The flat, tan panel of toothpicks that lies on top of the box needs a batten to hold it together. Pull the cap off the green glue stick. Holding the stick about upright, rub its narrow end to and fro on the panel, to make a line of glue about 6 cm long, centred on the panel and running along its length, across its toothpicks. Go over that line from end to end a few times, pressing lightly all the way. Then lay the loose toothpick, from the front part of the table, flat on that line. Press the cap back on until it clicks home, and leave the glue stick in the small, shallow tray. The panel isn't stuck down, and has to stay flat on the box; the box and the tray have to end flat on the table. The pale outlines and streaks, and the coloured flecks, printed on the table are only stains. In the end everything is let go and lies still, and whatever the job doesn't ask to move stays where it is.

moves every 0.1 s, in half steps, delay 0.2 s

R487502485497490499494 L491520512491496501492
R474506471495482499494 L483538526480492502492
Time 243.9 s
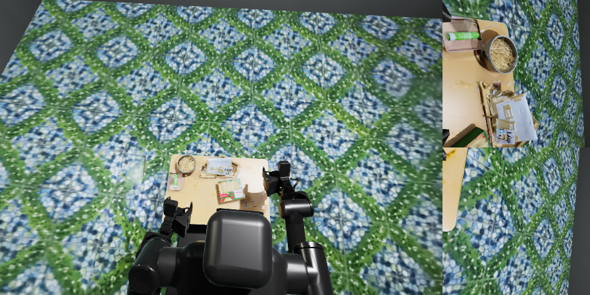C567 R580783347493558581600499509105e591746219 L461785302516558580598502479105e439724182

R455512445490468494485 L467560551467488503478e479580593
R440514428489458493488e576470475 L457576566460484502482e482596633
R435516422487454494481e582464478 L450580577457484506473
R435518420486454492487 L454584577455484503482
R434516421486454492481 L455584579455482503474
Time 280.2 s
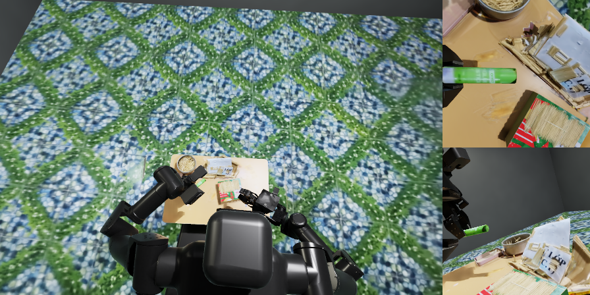C567 R534785309416517551498594466042e620732221 L470800318517596521574501433018e417733255

L430540515498440497490
L429540513498440497490
L427540514497438499490
L433552516497446499490e511508482
L436564516499454498490e484494493
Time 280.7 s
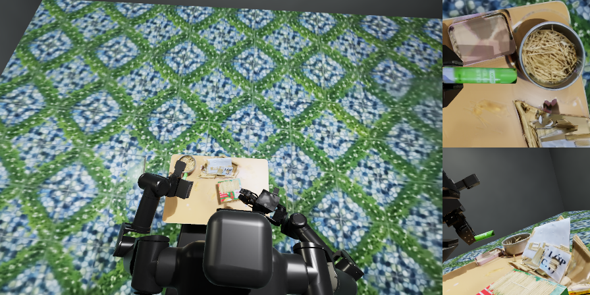C567 R534785309416517551498594466042e620732221 L454809322506596526597500476018e425742244

L449564504497476502490
L479552496498494501490
L495526499
L498510497
hold
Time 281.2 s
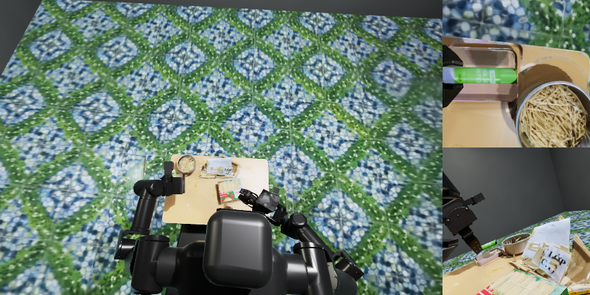C567 R534785309416517551498594466042e620732221 L443822325499596526600500502018e426742242

hold
hold
L501512497
L501522497
L500534496
L501540497
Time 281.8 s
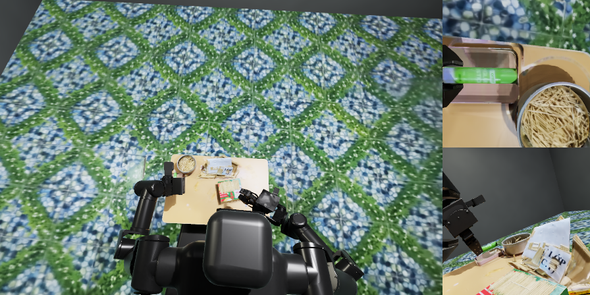C567 R534785309416517551498594466042e620732221 L443825325499596526600500502018e426742242

L501532497
L501522497
L500510500497500499514
L500502500497500499512
L501502497500500500510
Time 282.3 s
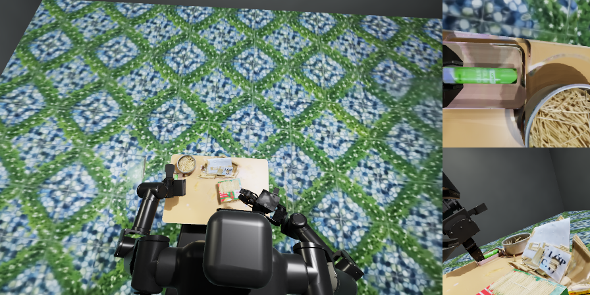C567 R534785309416517551498594466042e620732221 L443831325500597526600500502019e426742243

hold
hold
hold
hold
L502480499
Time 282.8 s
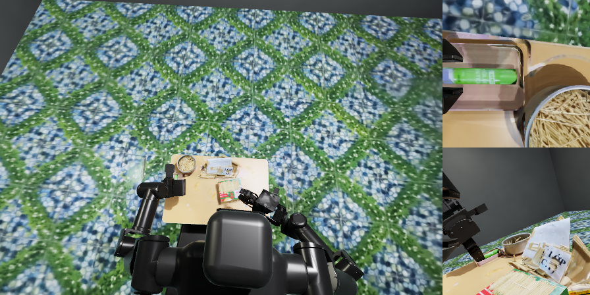C567 R534785309416517551498594466042e620732221 L443831325499597526600500502029e425742242

L500458500
L499426494509500499500
L498406485518500499500
L499422478519500501500
L496442481517498502500
L497470488509498499500e478486469
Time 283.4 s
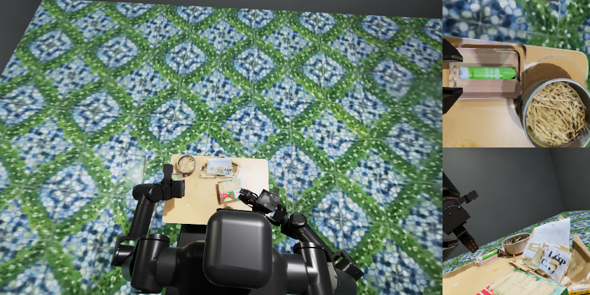C567 R534785309416517551498594466042e620732221 L443817322500595532600500501029e424741235

L496488498e482488492
L496498500
hold
hold
hold
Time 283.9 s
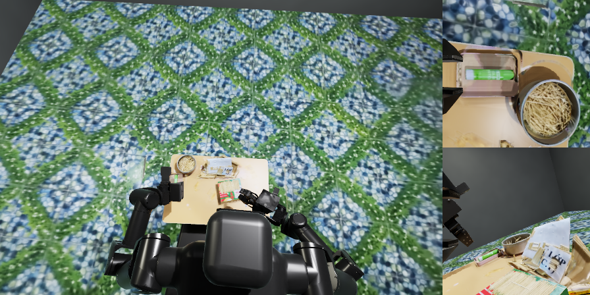C567 R534785309416517551498594466042e620732221 L443811320499593537600500502029e421739229

hold
hold
hold
hold
hold
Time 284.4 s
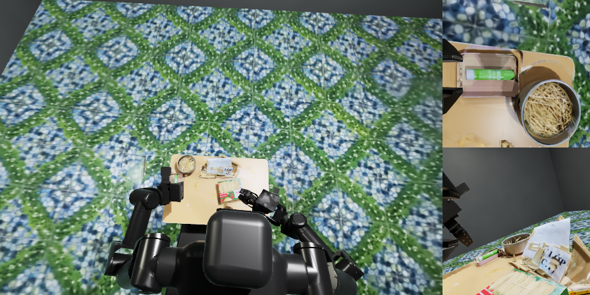C567 R534785309416517551498594466042e620732221 L443811320499593537600500502029e421739229

hold
hold
hold
hold
hold
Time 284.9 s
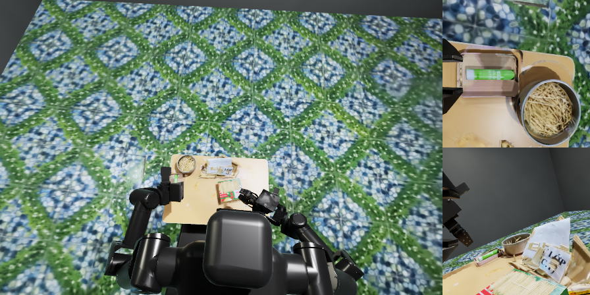C567 R534785309416517551498594466042e620732221 L443811320499593537600500502029e421739229

done
